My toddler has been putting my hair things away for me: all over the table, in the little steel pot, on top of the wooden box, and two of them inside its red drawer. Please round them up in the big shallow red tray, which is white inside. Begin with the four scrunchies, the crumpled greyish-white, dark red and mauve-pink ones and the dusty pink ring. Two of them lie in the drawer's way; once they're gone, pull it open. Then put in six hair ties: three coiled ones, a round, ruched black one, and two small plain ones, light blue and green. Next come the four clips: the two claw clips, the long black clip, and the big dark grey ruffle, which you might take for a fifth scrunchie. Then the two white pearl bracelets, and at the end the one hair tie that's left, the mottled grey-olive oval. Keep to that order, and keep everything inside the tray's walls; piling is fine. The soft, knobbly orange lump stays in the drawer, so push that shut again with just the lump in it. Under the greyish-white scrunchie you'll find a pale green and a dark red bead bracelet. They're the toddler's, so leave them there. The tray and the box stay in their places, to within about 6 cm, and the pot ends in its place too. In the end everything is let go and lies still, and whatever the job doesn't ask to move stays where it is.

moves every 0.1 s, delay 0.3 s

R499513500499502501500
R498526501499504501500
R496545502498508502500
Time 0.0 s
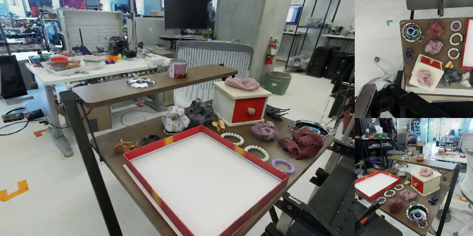C527 R600457363504598518422515439089e646394240

R495559504498510503500
R494574505497513503500
R494583506496515504500
R493589506496516504500
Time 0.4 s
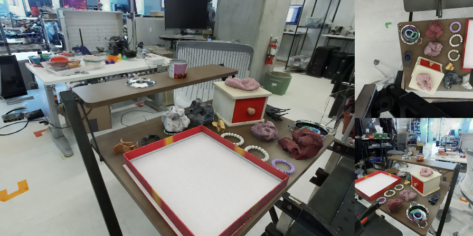C527 R599464362504598517420514442089e646394241

R492591506495517504500
R492592506495517504495
R492591506495517504495
R492592507496516504495
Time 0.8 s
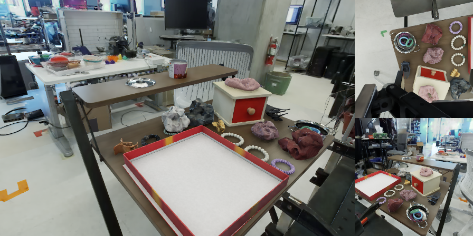C527 R597488363504599513413510452089e641392248

R493592508496515503500
R493592508496515503500
R494593509495515502500
R495587509495516502500
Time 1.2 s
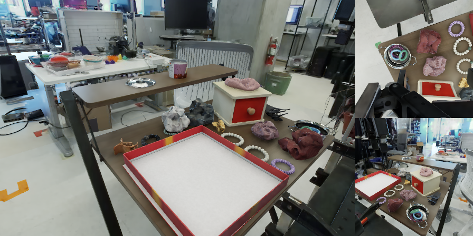C527 R595515363503600508406505465084e633390264

R496582509495516501500
R496568511496514501500
R494557512498511501500
R494537511499507501500
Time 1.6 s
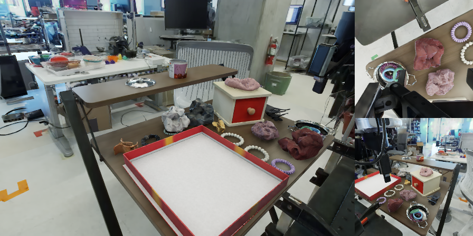C527 R594541363501600503402502478083e622393284

R495520510500505501500
R496507509500503501500
R496500509501503501500
R496498507
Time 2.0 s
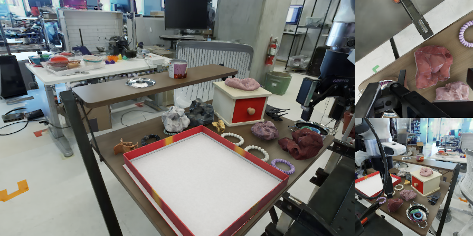C527 R593557363501600499401501487083e614400298

R496499506
R497499504
R498500503
hold
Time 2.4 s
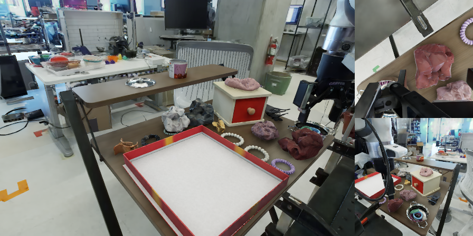C527 R593559365501600500401501488083e613401300

hold
hold
hold
hold
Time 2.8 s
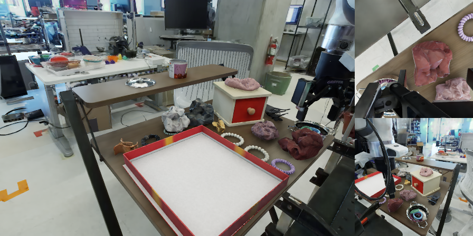C527 R592558366501600500401501490083e613401300

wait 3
R501508500
R501517500500502500500
R502526499
R502531500
R501530501
R501527502
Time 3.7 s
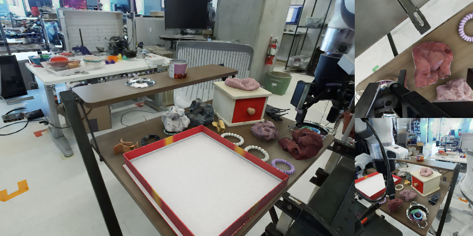C527 R592560366500600500400500491083e612403302

R500522502
R500519502
R500512502
R501506502
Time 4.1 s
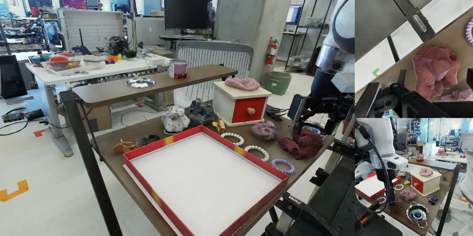C527 R593569365501600500400501493083e610407308

R501502502
R501499502
R501499502
hold
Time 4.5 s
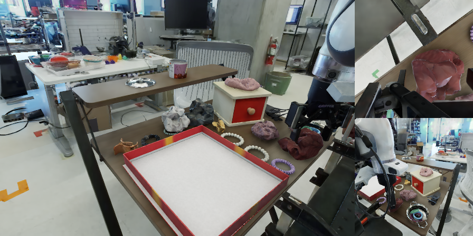C527 R592573365501600500400501493083e609410311

R501499501500498500460
R501499500500499500460
R501499500500499500460
R501499500500499500460
